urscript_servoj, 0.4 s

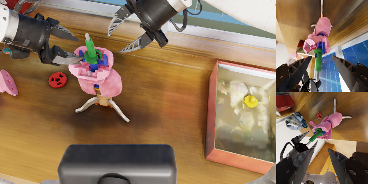R joints 29 -53 -20 -85 -124 25 -65, 398 37 387, -19 74 -64, -55 -62 -56, 45. L joints -65 -34 69 -104 93 -17 47, 423 146 331, 24 -69 -69, 94 34 -2, 66. Camera 0 -25 854, 49 2 -87, 2 -100 -1
servoj([0.4995, -0.9314, -0.3550, -1.4866, -2.1641, 0.4328, -1.1279]) # right
rq_move(115) # right
servoj([-1.1278, -0.5916, 1.2044, -1.8215, 1.6258, -0.2892, 0.8181]) # left
rq_move(52) # left

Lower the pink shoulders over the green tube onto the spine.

servoj([0.5115, -0.9760, -0.3797, -1.4558, -2.0756, 0.2470, -1.1460]) # right
rq_move(113) # right
servoj([-1.1808, -0.5601, 1.2471, -1.8317, 1.5143, -0.4465, 0.7217]) # left
rq_move(51) # left
